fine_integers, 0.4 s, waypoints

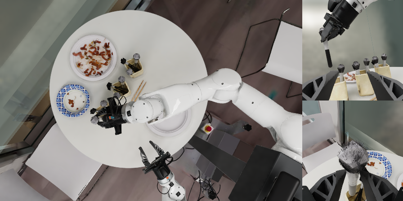R 636 106 293, 64 54 -56, 67 -74 5, 18. L 402 118 196, 86 -46 21, -43 -88 -19, 42. Camera 457 -30 1112, 3 -5 -100, -87 -49 0
63590,10562,29258,-23564,-9353,-12843,1836,40154,11843,19555,17331,-6181,22491,4152

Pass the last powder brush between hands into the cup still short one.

64592,11138,30289,-24297,-9047,-13328,0,39870,11830,20179,17297,-6281,22503,4208
